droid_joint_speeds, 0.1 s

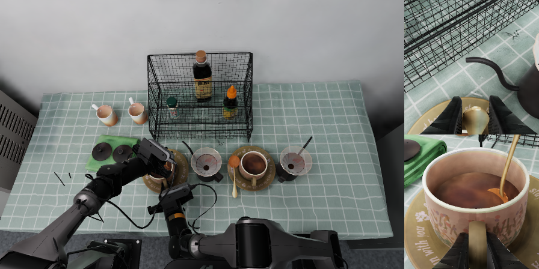R joints 87 130 -71 86 -59 -38, 208 153 54, 85 31 -41, 34 -94 -2, 11. L joints -13 76 -29 -93 23 109, 292 140 141, 57 -50 -65, -65 -76 1, 16. Camera 0 -2 873, 43 3 -90, -2 -100 -5

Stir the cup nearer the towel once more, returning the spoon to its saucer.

[0.00, 0.00, 0.00, 0.00, 0.00, 0.00, 1.00, 0.40, 0.07, -0.07, 0.22, 0.27, 0.02, 1.00]
